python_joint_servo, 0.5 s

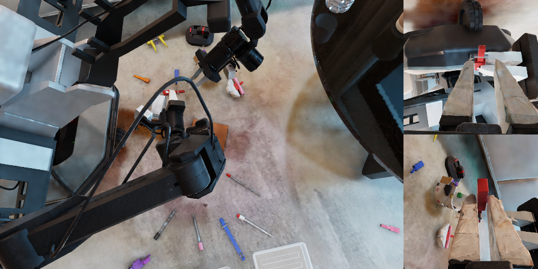R joints 38 129 -56 -53 44 -140, 205 81 245, -14 97 -22, 29 25 92, 9. L joints -23 124 -117 69 -18 -32, 266 118 256, -69 -38 -62, 38 -92 13, 23. Camera 298 -308 987, 0 33 -94, 100 0 0
right.servo_j([0.659, 2.258, -0.972, -0.928, 0.771, -2.443])
right.gripper.move(0.009)
left.servo_j([-0.400, 2.167, -2.039, 1.212, -0.319, -0.557])
left.gripper.move(0.023)

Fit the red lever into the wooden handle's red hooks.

right.servo_j([0.659, 2.261, -0.972, -0.928, 0.772, -2.438])
right.gripper.move(0.000)
left.servo_j([-0.403, 2.169, -2.012, 1.186, -0.322, -0.556])
left.gripper.move(0.022)
